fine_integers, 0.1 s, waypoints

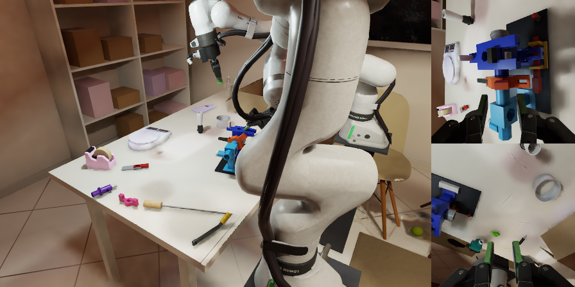R 568 -108 293, -22 -16 -96, 63 -78 -2, 24. L 314 61 168, 70 -17 -69, -71 -15 -69, 38. Camera -104 936 642, 49 -73 -48, -83 -55 -1
56847,-10822,29344,28644,10141,-4070,2420,31437,6142,16830,-18982,17486,-9706,3787

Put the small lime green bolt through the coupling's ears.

54970,-12506,28044,29318,10243,-1489,2400,31478,5878,16911,-19036,17322,-9754,3816
